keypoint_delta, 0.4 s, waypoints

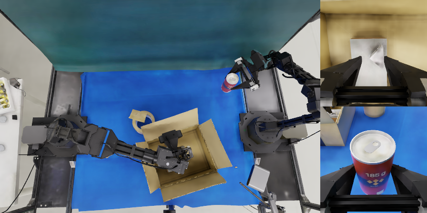R 313 842 349, -83 44 -34, -36 4 93, 51. L 49 941 49, -13 95 29, 95 4 31, 35. Camera 1006, 0 96 27, 100 0 0

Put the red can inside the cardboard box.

R437431466524551535551550458 L500441498470498488536501510
